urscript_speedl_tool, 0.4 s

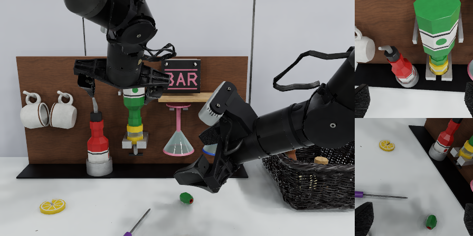R 28 224 548, -72 45 53, 42 -31 85, 95. L -109 149 682, -20 65 73, 98 18 11, 96. Camera 355, 0 28 96, 100 0 0

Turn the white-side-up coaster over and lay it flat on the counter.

speedl(in_tool([-0.135, -0.165, -0.043, 0.13, -0.52, 0.55]), a=5) # right
rq_move(11) # right
speedl(in_tool([0.001, 0.004, -0.003, 0.00, 0.00, 0.00]), a=5) # left
rq_move(9) # left
